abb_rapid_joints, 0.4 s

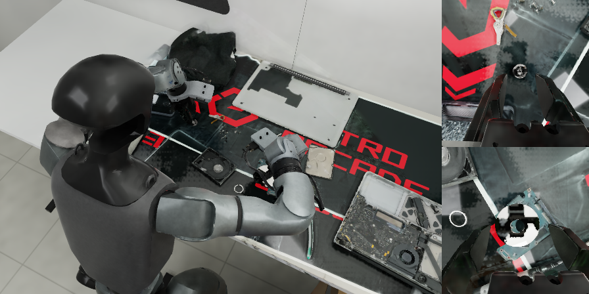R joints -59 -59 48 2 22 52 54, 300 -181 22, 14 26 -96, 88 -47 0, 76. L joints -80 33 -56 32 -5 51 -67, 358 84 32, 8 -28 -96, -96 -30 0, 36. Camera -205 -305 864, 50 26 -82, 47 -88 0
T_ROB_R: MoveAbsJ [-59.4,-59.4,47.7,2.3,22.0,52.4,54.5], vmax, fine, tool0;
T_ROB_R: g_MoveTo 76.1;
T_ROB_L: MoveAbsJ [-79.8,32.8,-56.0,31.9,-4.5,51.1,-67.2], vmax, fine, tool0;
T_ROB_L: g_MoveTo 36.2;

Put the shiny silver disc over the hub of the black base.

T_ROB_R: MoveAbsJ [-58.0,-58.6,48.3,3.2,21.5,51.3,53.6], vmax, fine, tool0;
T_ROB_R: g_MoveTo 74.9;
T_ROB_L: g_MoveTo 34.9;
